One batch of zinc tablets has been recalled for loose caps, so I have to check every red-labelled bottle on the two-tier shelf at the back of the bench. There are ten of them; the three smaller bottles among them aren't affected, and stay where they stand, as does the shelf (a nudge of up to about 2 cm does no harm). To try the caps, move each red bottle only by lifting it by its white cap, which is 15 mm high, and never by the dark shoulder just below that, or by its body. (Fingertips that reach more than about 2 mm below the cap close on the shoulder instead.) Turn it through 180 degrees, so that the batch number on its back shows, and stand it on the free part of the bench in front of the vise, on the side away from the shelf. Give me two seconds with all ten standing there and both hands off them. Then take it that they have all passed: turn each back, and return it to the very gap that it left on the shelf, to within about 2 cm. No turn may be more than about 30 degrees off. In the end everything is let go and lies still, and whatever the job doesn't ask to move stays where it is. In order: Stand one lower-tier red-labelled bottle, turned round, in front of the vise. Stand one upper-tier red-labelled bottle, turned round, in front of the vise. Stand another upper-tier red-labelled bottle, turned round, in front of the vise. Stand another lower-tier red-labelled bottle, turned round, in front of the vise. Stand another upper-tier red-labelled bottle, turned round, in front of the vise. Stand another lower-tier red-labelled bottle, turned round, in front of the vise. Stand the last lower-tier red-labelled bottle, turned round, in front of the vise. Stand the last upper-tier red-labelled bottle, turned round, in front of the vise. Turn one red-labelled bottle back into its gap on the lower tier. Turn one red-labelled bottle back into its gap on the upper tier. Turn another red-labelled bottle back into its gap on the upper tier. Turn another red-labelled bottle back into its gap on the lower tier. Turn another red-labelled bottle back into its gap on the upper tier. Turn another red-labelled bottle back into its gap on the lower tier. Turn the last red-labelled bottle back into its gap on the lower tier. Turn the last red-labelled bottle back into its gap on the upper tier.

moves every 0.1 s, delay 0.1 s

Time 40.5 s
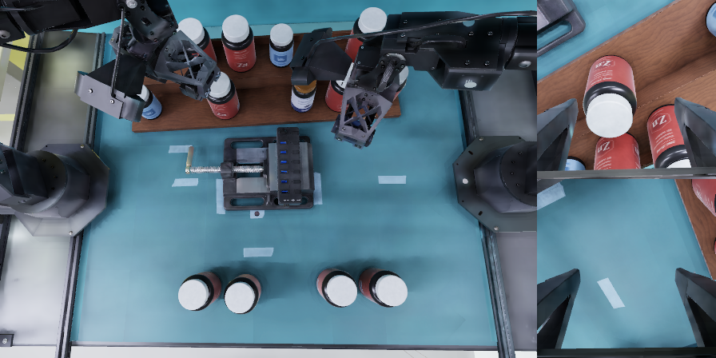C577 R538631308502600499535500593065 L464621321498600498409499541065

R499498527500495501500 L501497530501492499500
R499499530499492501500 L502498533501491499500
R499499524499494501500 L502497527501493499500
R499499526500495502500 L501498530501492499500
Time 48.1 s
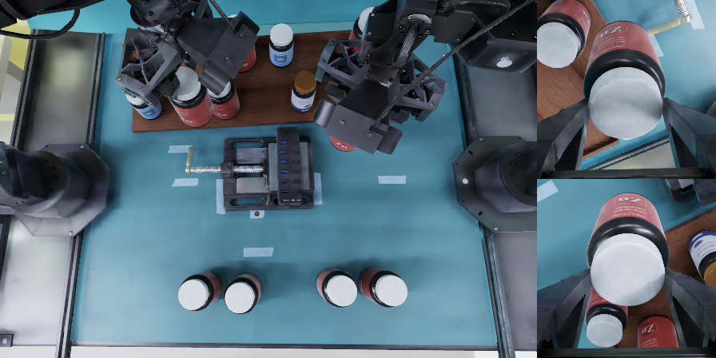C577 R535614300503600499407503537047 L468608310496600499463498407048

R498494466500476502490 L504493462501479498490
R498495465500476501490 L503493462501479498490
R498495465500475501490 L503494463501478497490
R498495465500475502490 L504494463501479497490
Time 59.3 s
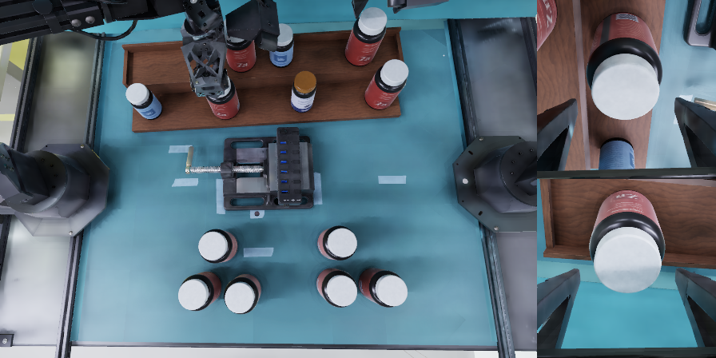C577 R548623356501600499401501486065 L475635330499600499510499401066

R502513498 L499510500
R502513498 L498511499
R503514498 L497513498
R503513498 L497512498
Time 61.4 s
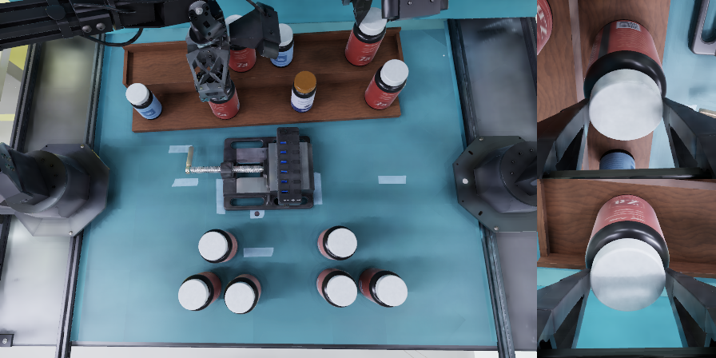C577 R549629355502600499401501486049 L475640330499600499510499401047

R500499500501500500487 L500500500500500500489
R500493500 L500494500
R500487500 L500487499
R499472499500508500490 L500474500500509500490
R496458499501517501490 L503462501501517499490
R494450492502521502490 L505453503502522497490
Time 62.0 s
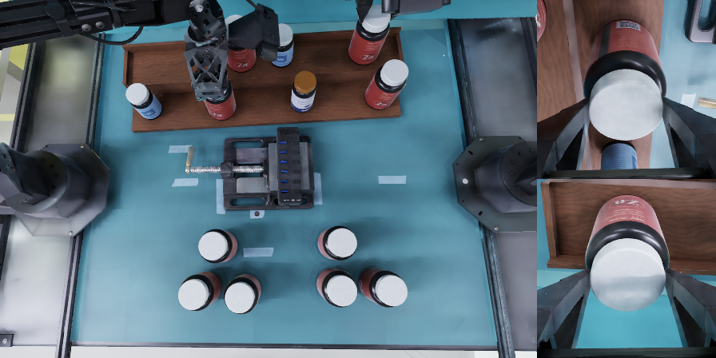C577 R549623355504600496400504497049 L473636330495600497500497400047

R492448485503522502490 L505450502502523496490
R488453474503520503490 L503453497501522496490
R486462467503519503490 L502455492501521496490
R488473474503513503490 L502465493501515496490
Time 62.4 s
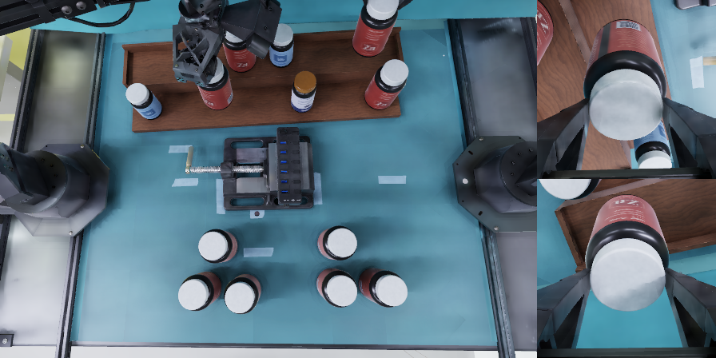C577 R547611348505600496404505526049 L473624330495600498473497404047

R488481472503513503490 L500472485502515497490
R487486468503516503490 L498477477501518497490
R489489470502512503490 L498480478501516497490
R489492466501512502490 L496486474501516497490
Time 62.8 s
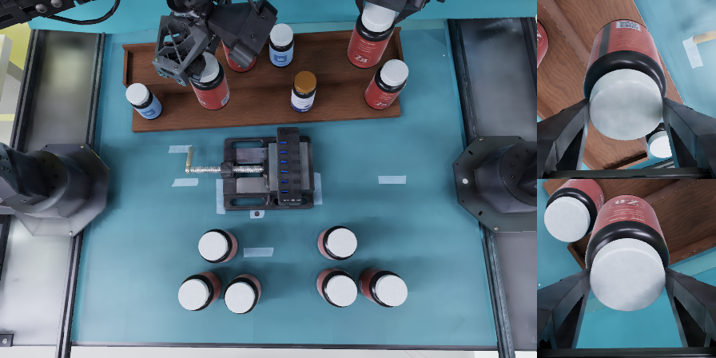C577 R543608338504600498410504543049 L473618324497600499455498411047

R489494464501516502490 L493488471500518498490
R491494470501512502490 L494490476500515498490
R489494467501512502490 L494492474500516498490
R489494465501517503490 L492494471500519498490
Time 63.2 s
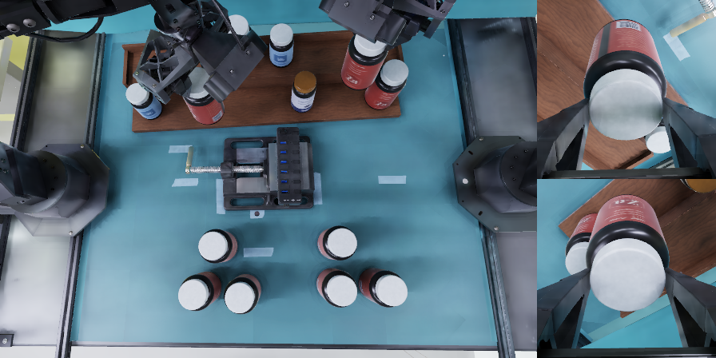C577 R540608328504600497420505560049 L470617316497600499438497421047

R490495470501512503490 L494494476500515498490
R489494468501512503490 L495494474500516498490
R489495465501517502490 L493495471500518499490
R491494471501512502490 L494495477500514499490
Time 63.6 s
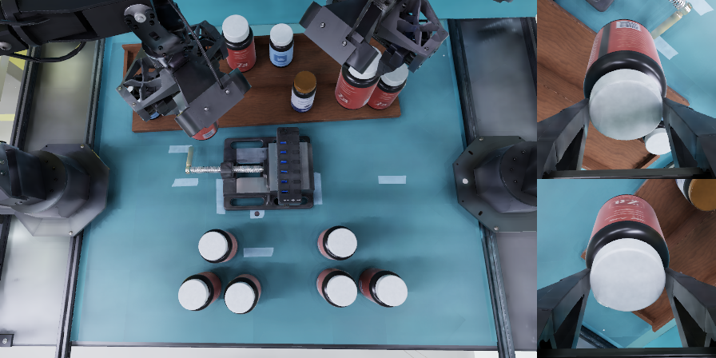C577 R536608317504600498436504577049 L467616308497600500423498436047

R490494468501512502490 L495496474500516499490
R490494466501517502490 L493496472500519499490
R492494473501512502490 L494496477500515499490
R491494469501511503490 L494496474500516499490
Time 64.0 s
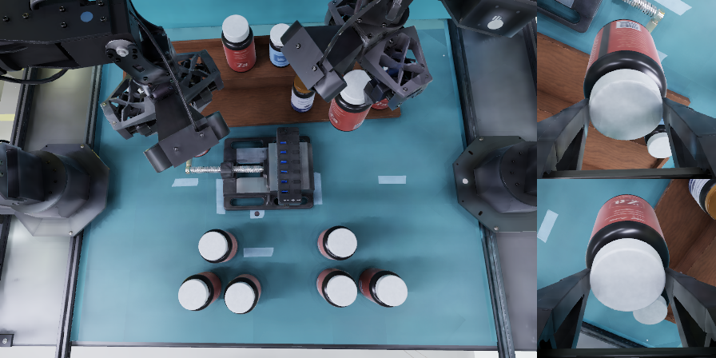C577 R533608307504600498450504587049 L465616299497600500412498453047

R489494467501516503490 L493497472499518499490
R490494472501512503490 L494497477499514499490
R488494468500512503490 L494497474499516499490
R486494466500516503490 L493497472500518499490
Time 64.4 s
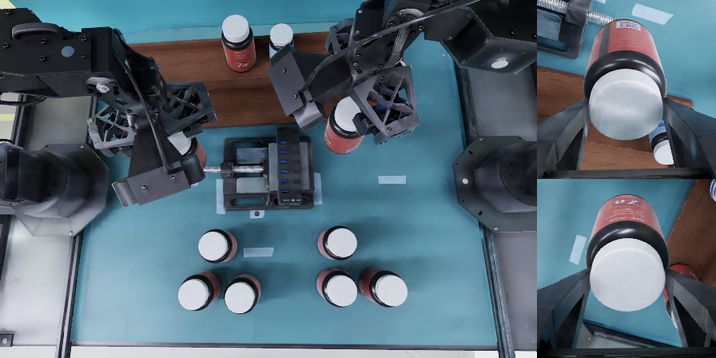C577 R531607297503600499468502595049 L463616291497600500405498469047

R487495471500512502490 L494497476500515499490
R486496467500512502490 L494498475499516499490
R484496465500516502490 L493498474499518499490
R486496469500512503490 L494498476499515500490
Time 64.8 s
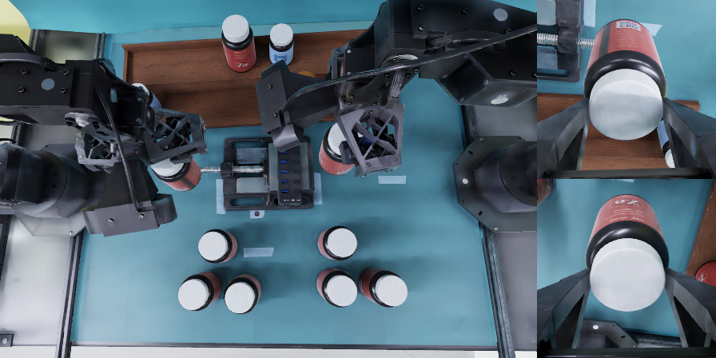C577 R528607287504600499489501599049 L460615283498600500401498490047

R486495466500512503490 L494498473499516500490
R485495464500516503490 L493498472499518500490
R486496469500513502490 L494498477500515499490
R486496466500513502490 L493498475500516499490
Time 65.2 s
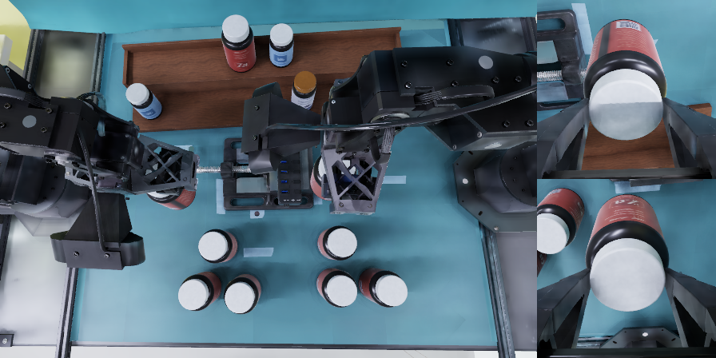C577 R524608275503600499507501600049 L458615274498600500400498509047

R485495464500516503490 L493498473499518500490
R487495469500512503490 L494498478499515500490
R487494466500512503490 L493499476499516500490
R485494464500516503490 L492500474499518500490
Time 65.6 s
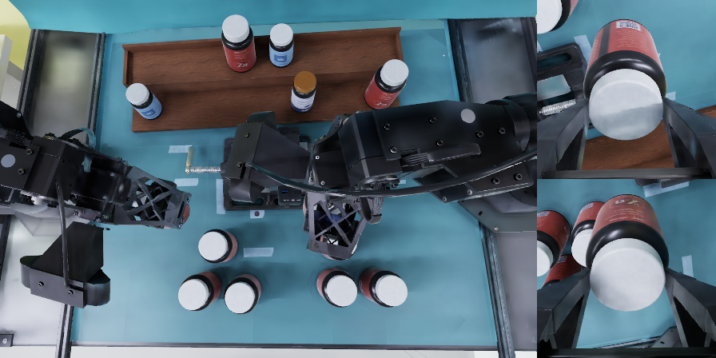C577 R520608265503600500526500596049 L456615267498600501404498528047

R487495470500513502490 L493501477500516500490
R487494467500513503490 L493502475500517500490
R486494464500516503490 L493503473500519500490
R488494470500513503490 L494503478499515500490
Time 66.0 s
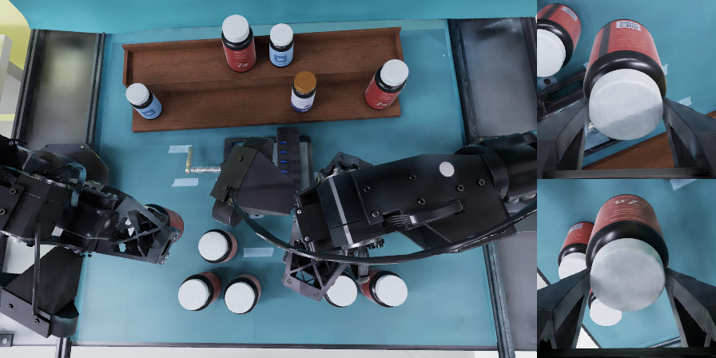C577 R516608254503600500547499588049 L454616258499600501412499548047

R489496466500514503490 L493505474499517501490
R486497464500518503490 L492508471500519501490
R490497473500512503490 L493508477500515501490
R491503474499511503490 L494511477500515502490
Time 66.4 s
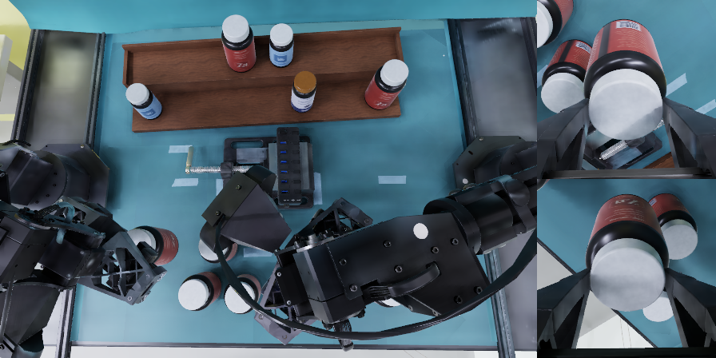C577 R513609243504600501563497578049 L451617249500600500424500565047

R489510472499516503490 L494514476500517502490
R490509476500513503490 L494513478500515502490
R492515478500512504490 L493515476500516502490
R493523481500516504490 L493518474501518501490
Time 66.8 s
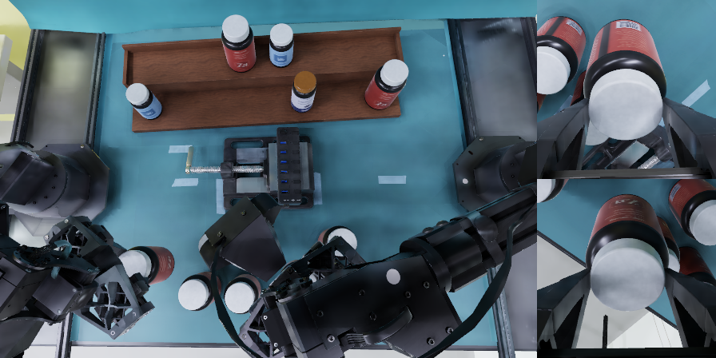C577 R511615236503600501576497565049 L449621243500600500437500577047

R494521487500513503490 L494517478501515502490
R497526491500514502490 L493520479501516502490
R498531494500516502490 L495523480500518502490
R499526496500513502490 L495521483500515501490
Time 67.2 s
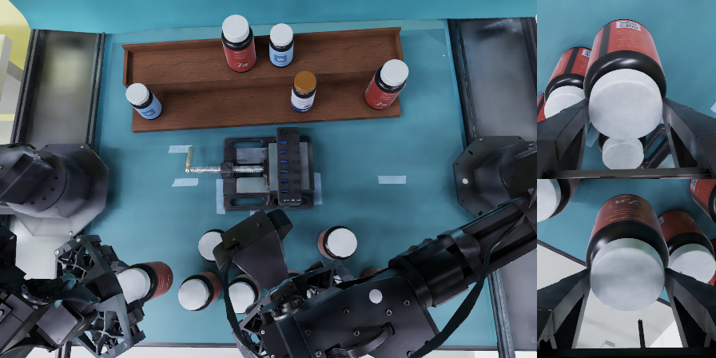C577 R509626233502600501588498547049 L447627236499600500454499589047

R499525497500513502490 L495522486500515501490
R499524497500513502490 L496524491501515502490
R499522497500512502490 L497524492501514502490
R500515496500508502490 L498517494501509501490
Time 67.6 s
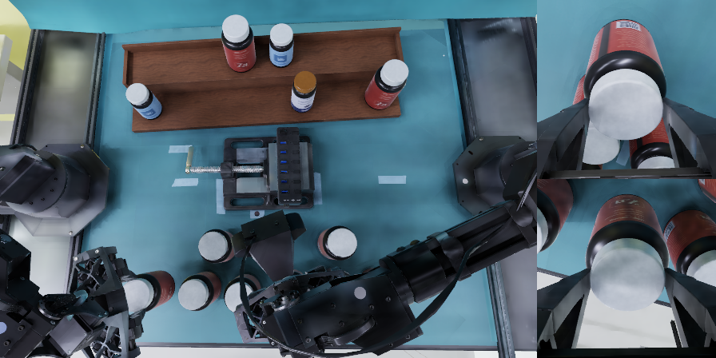C577 R509635233502600501595498531049 L446634232499600500471500596047

R500511497500508502490 L498516496501510501490
R500510498500509502490 L498516498501511501490
R500509498500509502490 L498516500501511502490
R500508498500508501490 L499513500501509502490
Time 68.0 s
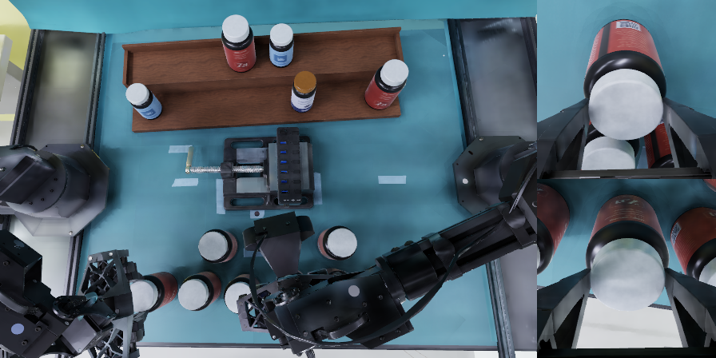C577 R509640233502600501598498520049 L446638232500600500483500599047

R500506498500506501490 L499512500501508502490
R500503499500503501490 L498509499501505502490
R500502499 L499509500
R500503500 L499510501
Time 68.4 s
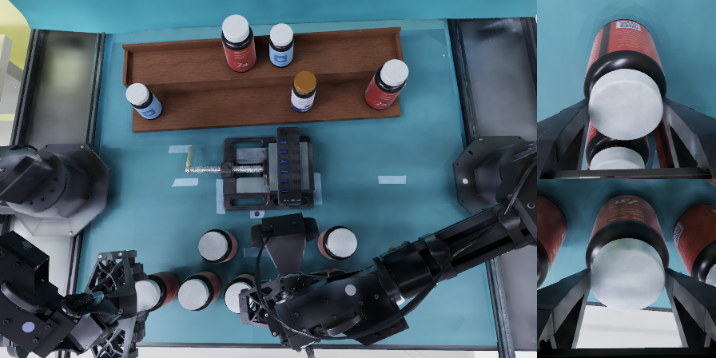C577 R510643233502600501599498514049 L446641232500600501490499599047

R500504500 L499511502
R499502500 L499509502
L499506501
L499504501
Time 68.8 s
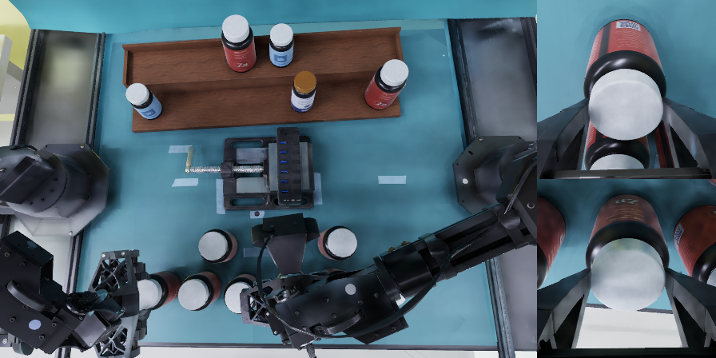C577 R510643233502600501599498514049 L446643232500600500490500600047

L500503501
L500503501
L500503500
hold
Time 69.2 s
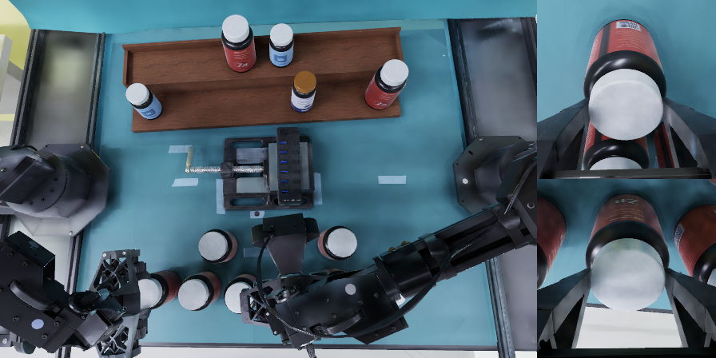C577 R510643233502600501599498514049 L446643232499600501490499600047

hold
R499500500500500502518 L500502500500500501520
R499500501500500502518 L500502500500500501520
R499500500500500501512 L500501500500500500514
R499497500
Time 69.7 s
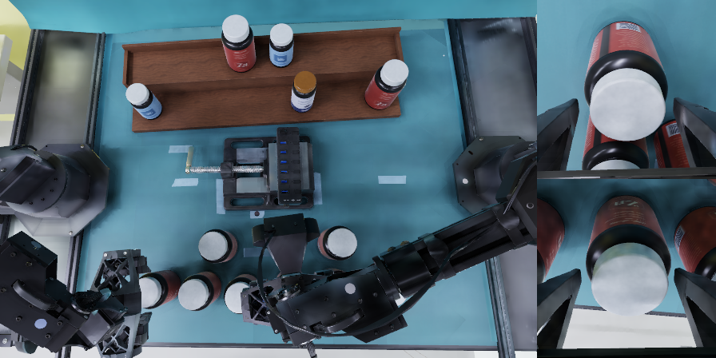C577 R510645233501600501599499514065 L446644232498600501490499600065

R500497500
R499497500
R499497500
R499488500500499501500 L499489500500498500500
R499479500500498501500 L499479500
R501470505499494501500 L502466502499494499500
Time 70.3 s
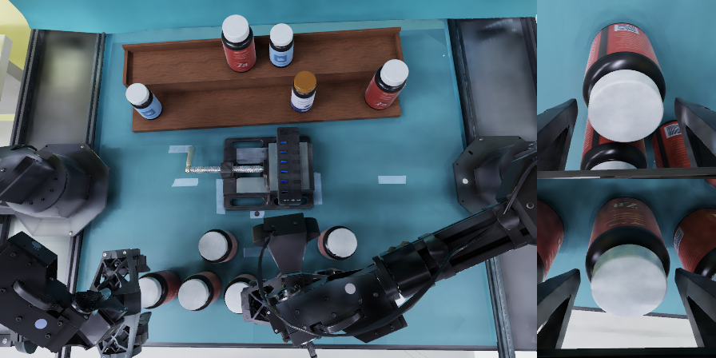C577 R510643234502600502599498514065 L445642233497600502489497599066

R504466510499491502500 L504457503498491498500
R507468518499490502500 L507455511498489498500
R509474526499490502500 L509456517499489498500
R513483532499490501500 L511462524499488498500
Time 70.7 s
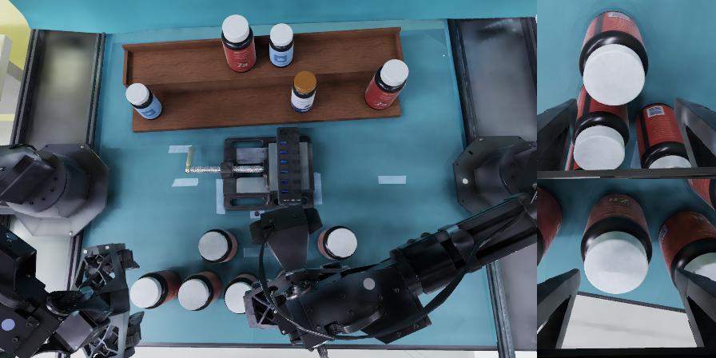C577 R513634237501600501596499528065 L447630236497600502479497598066

R514489534500490501500 L511467529499488498500
R514493533499490501500 L513476532498488498500
R514496532499490501500 L513482533498488498500
R515497532500490500500 L513488533499489498500
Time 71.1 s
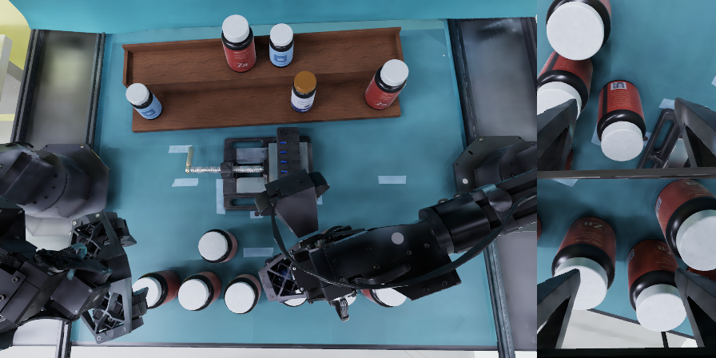C577 R518632248500600501591499540065 L451623247496600502464497593066

R515499532500491500500 L512492533499489498500
R515499532500490500500 L511493533499490498500
R515499533500490500500 L511494534499490498500
R515500533500490500500 L510496534499490498500
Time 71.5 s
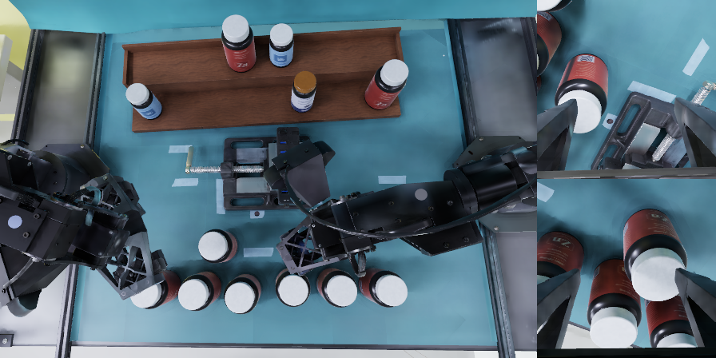C577 R523631259501600501585499552065 L455621259497600501452498588066

R515500532500490500500 L509497534499489499500
R515500532500490500500 L509497533499489499500
R515500532500490500500 L509497533500489499500
R515501532499490500500 L510497533500490499500
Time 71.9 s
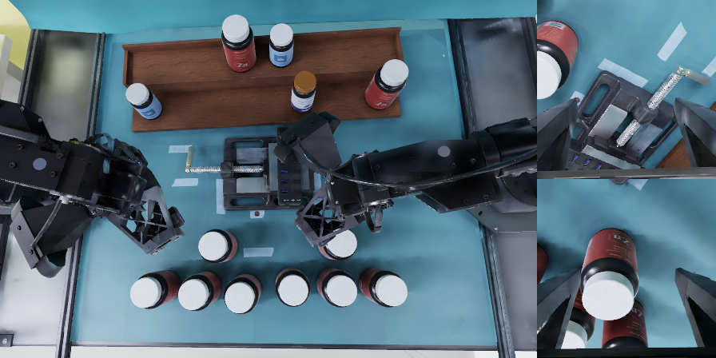C577 R529631270500600500577499563065 L458621271497600500440498580066

R516502532499490500500 L512497534500490499500
R516503532500491500500 L514497536500489499500
R515502531500491500500 L514497537500489499500
R515502531500490499500 L514497538500490499500
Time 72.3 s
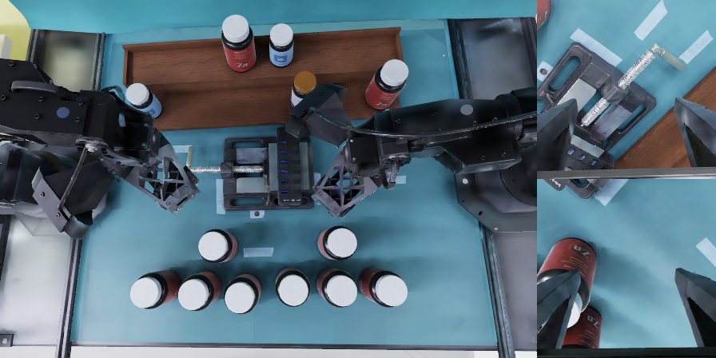C577 R534630281500600500568500573065 L462621284497600500430498571066

R515503532500490499500 L515497539500490499500
R516503531500490499500 L515496540500489499500
R516503531500490500500 L515496540500489499500
R515503531499491500500 L515496540500489499500
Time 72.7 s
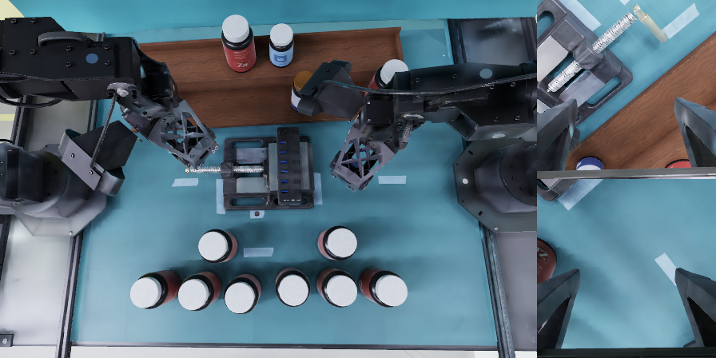C577 R539630291500600500557500582065 L467621298497600499421498561066

R516503531499491499500 L514496540500490499500
R516504531499491499500 L514496540500490498500
R516503530499490499500 L515497540500489498500
R515504530499490499500 L515496540500489499500
